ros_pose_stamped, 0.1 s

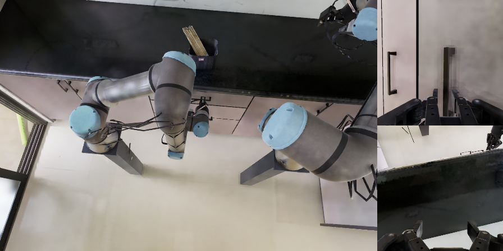R 400 -461 393, 36 6 -93, 17 98 13, 79. L 323 -21 -138, 82 -1 -57, 57 0 82, 26. Camera -304 28 1054, 36 1 -93, 9 -100 2
right_pose: {position: {x: 0.3998, y: -0.4605, z: 0.3929}, orientation: {x: 0.098, y: 0.978, z: 0.049, w: 0.179}}
right_gripper: {position: 0.0791}
left_pose: {position: {x: 0.3230, y: -0.0209, z: -0.1384}, orientation: {x: 0.630, y: 0.624, z: 0.323, w: 0.330}}
left_gripper: {position: 0.0263}

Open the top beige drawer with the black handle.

right_pose: {position: {x: 0.4069, y: -0.4441, z: 0.3841}, orientation: {x: 0.124, y: 0.978, z: 0.065, w: 0.157}}
right_gripper: {position: 0.0795}
left_pose: {position: {x: 0.3221, y: -0.0209, z: -0.1396}, orientation: {x: 0.631, y: 0.623, z: 0.324, w: 0.330}}
left_gripper: {position: 0.0202}
